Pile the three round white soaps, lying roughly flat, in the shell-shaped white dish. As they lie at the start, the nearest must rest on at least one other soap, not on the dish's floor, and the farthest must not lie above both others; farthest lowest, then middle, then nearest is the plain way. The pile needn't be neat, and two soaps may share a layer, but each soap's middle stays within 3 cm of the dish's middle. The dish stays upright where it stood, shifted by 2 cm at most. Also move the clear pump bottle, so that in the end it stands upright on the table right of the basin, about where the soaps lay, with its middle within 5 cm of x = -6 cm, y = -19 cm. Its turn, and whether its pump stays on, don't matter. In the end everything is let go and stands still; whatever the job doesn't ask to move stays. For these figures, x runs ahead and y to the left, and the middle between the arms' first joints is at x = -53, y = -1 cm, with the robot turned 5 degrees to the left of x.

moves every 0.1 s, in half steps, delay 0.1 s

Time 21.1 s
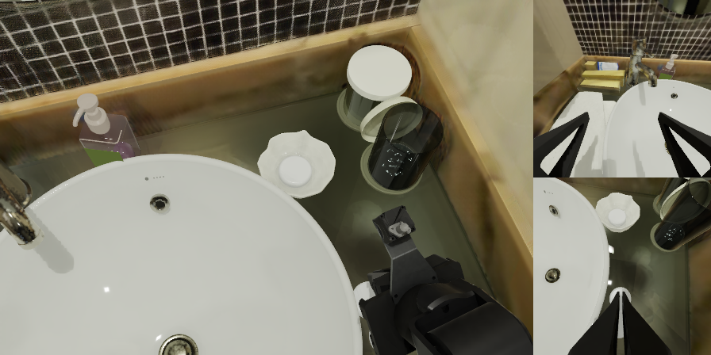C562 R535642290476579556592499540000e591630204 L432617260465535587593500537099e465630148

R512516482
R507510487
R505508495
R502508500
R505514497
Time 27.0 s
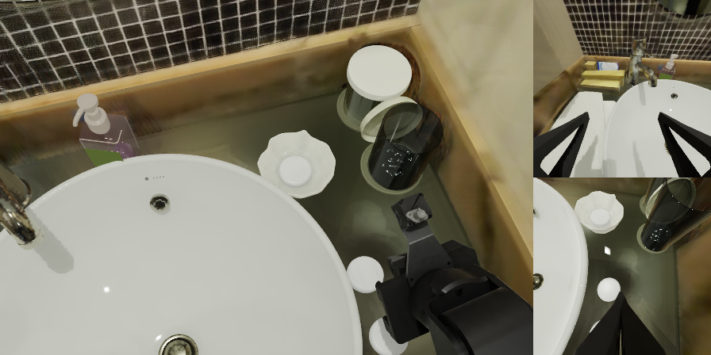C562 R540644296479579558593497538000e594630207 L432617260465535587593500537099e465630148

R472522488497500505500
R472518488497500505500
R473524484493500505500
R475528485493500505500
R475526485493500505500
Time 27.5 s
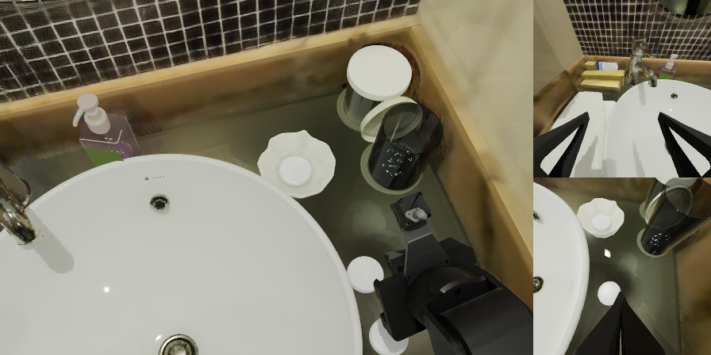C562 R539644297478577560592496538000e594630207 L432617260465535587593500537099e465630148

R475522483493500505500
R475518483493500505500
R473518482493500505500
R473516482493500505500
R473516482493500505500
R473512484495500505500
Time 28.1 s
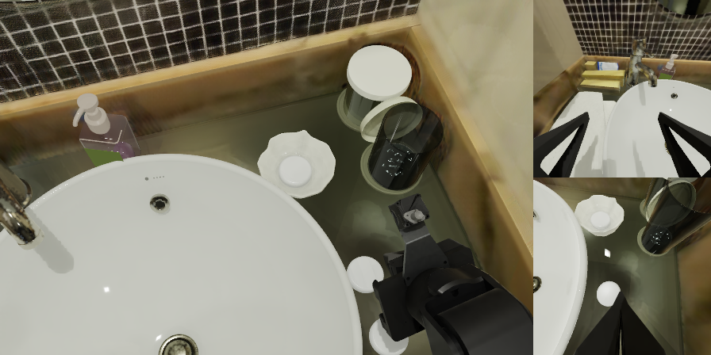C562 R539646297478577560592497538000e594630206 L432617260465535587593500537099e465630148

R478508487497500505500
R487504493
R496502497
hold
hold
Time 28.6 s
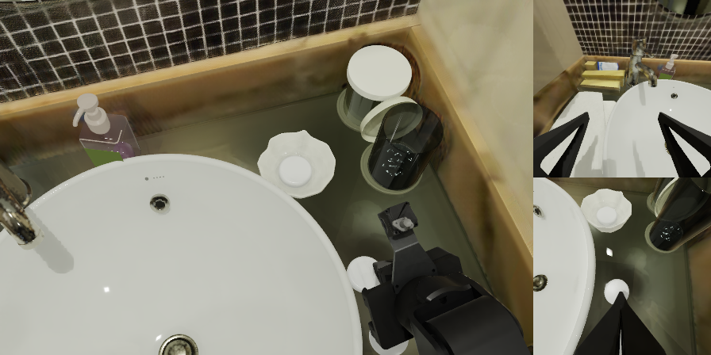C562 R536647295477578558592499538000e591630205 L432617260465535587593500537099e465630148

hold
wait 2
R492516500
R484530497
R487540493
R493536493
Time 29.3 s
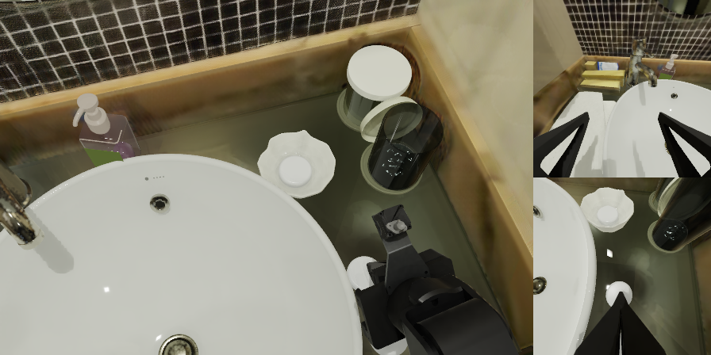C562 R534651295476577559593500538000e590631204 L432617260465535587593500537099e465630148

R522522511
R541518519
R545518519495500495500
R554518523495500493500
R562518525498500491500
